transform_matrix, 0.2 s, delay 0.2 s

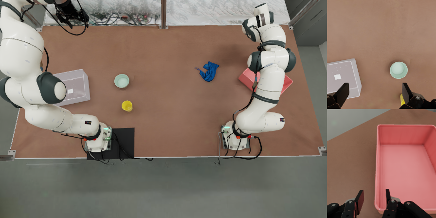R 587 -794 149, -54 -46 -71, -67 74 3, 42. L 536 496 484, -2 -3 -100, 2 -100 3, 89. Camera -165 30 1238, 27 -1 -96, -1 -100 0
right matrix: -0.509 -0.672 -0.538 0.587 -0.492 0.740 -0.458 -0.794 0.706 0.032 -0.708 0.149; gripper: 0.042
left matrix: 1.000 0.022 -0.017 0.536 0.021 -0.999 -0.034 0.496 -0.018 0.034 -0.999 0.484; gripper: 0.089

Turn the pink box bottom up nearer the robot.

right matrix: -0.509 -0.671 -0.539 0.567 -0.494 0.740 -0.456 -0.814 0.705 0.034 -0.708 0.109
